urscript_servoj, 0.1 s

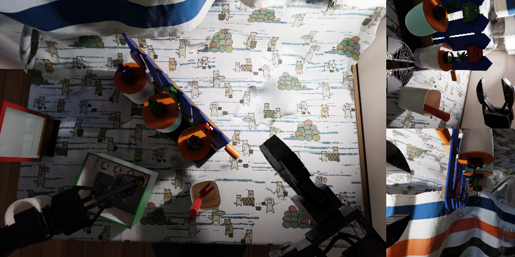R joints 62 -20 -2 -124 98 -18 -31, 199 -117 227, 81 58 -11, 4 15 99, 64. L joints 62 56 -8 -108 10 -33 -16, 113 165 155, 41 -81 -42, -89 -46 1, 5. Camera 157 24 691, 15 2 -99, 2 -100 -1
servoj([1.0801, -0.3430, -0.0326, -2.1655, 1.7084, -0.3073, -0.5443]) # right
rq_move(101) # right
servoj([1.0755, 0.9861, -0.1358, -1.8894, 0.1664, -0.5764, -0.2853]) # left
rq_move(242) # left

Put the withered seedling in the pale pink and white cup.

servoj([1.2735, 1.0426, 0.0033, -1.9910, 0.1983, -0.5960, -0.2118]) # left
rq_move(255) # left
